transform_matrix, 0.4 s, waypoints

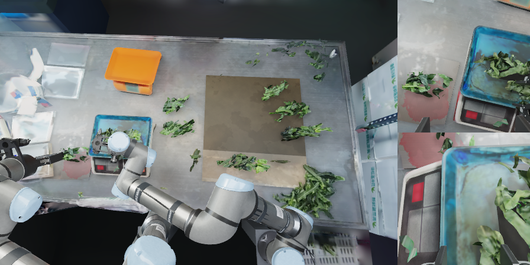R 465 491 138, 4 46 -88, 100 -8 0, 58. L 399 622 386, 37 6 -93, 17 -98 0, 87. Camera 298 6 1137, 25 6 -97, 1 -100 -5
right matrix: 0.070 0.997 0.041 0.465 0.882 -0.081 0.464 0.491 0.466 0.004 -0.885 0.138; gripper: 0.058
left matrix: 0.913 0.173 0.370 0.399 0.162 -0.985 0.061 0.622 0.375 0.004 -0.927 0.386; gripper: 0.087

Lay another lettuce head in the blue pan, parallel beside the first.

right matrix: 0.071 0.997 0.041 0.464 0.882 -0.082 0.465 0.491 0.467 0.003 -0.884 0.132
left matrix: 0.913 0.175 0.370 0.399 0.164 -0.985 0.061 0.622 0.375 0.005 -0.927 0.386
